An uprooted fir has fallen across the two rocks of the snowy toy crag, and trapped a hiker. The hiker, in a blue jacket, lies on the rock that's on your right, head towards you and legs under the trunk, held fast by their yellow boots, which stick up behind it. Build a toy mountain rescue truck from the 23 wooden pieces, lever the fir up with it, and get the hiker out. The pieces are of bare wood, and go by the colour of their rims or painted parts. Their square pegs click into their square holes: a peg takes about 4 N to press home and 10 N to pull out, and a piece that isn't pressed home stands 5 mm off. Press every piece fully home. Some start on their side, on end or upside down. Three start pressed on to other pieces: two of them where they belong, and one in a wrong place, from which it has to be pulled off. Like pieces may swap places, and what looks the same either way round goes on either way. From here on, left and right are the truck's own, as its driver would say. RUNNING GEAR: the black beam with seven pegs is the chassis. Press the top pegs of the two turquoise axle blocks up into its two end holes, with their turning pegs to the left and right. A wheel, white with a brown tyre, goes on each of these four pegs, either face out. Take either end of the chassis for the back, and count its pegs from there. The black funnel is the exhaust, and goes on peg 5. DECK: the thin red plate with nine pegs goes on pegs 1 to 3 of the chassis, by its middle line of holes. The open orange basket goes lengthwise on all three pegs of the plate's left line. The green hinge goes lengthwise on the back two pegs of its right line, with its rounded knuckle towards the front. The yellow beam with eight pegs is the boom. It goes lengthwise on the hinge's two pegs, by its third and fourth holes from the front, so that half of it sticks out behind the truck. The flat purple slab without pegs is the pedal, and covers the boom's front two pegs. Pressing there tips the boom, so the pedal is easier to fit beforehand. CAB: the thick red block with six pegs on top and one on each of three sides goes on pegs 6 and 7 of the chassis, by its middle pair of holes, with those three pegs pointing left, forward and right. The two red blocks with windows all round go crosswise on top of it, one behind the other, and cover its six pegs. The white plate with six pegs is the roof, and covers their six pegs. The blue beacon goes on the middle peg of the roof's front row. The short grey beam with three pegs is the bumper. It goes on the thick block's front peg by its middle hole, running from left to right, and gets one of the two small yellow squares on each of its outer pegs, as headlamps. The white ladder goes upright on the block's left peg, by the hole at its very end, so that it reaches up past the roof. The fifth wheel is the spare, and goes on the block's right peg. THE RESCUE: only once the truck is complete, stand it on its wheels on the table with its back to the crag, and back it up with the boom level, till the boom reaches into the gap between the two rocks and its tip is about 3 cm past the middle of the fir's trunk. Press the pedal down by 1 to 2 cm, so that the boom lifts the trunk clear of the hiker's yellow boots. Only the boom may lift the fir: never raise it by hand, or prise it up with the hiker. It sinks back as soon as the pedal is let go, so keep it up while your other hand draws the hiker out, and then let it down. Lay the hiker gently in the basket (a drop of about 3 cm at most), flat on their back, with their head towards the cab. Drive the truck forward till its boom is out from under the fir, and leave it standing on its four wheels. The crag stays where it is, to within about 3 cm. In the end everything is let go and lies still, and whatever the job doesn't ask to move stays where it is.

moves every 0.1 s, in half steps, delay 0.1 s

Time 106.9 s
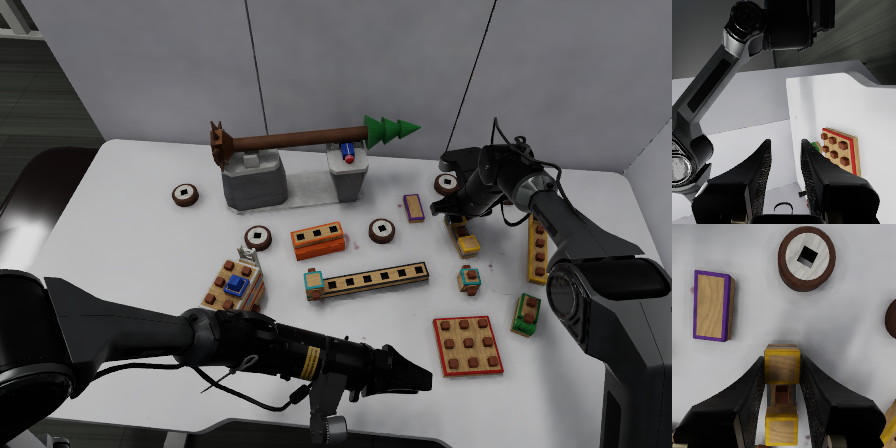C555 R557668367494597524598501521031 L525638280595528485474596515028

R505548471484500498490
R505548471484500498490
R502530480490500499490
R501512492496500500490
R500504496498500500490
R500498502500500500490
R500498500
hold
hold
hold
R500500500500500500515
R500500500500500500515
R500500500500500500512
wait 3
R501480494
R503460490
R502440464496502500500
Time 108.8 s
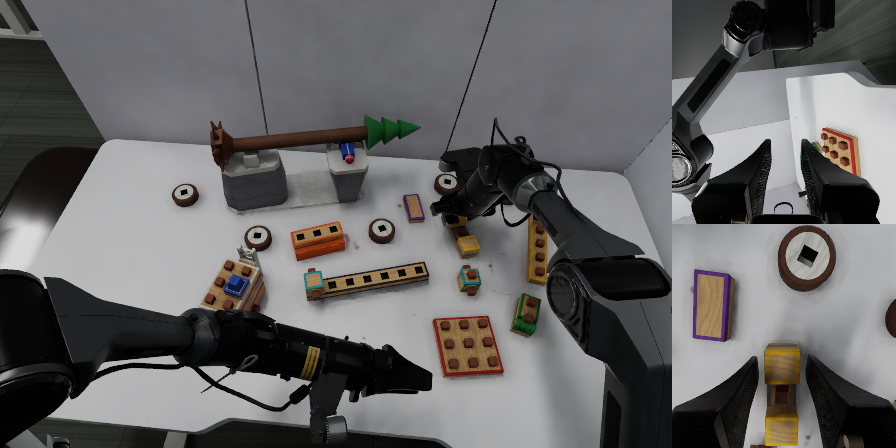C555 R557668366494597524598501521044 L525638280595528485474596515028

R499424442492506501500
R499434424486512500500
R500450415482516500500
R498466414480516498500
R500474411479516496500
